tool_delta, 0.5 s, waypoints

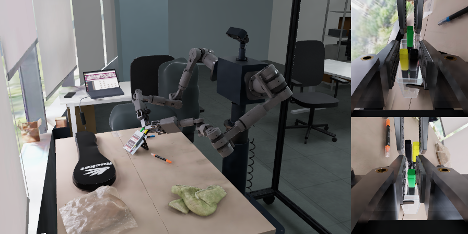R -180 719 1817, 19 38 -90, -49 -76 -42, 10. L -152 723 1774, -86 32 40, 48 77 42, 21. Camera 847, 0 34 94, 100 0 0

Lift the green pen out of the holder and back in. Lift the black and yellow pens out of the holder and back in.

R497499502500500500496 L496500502499500500493
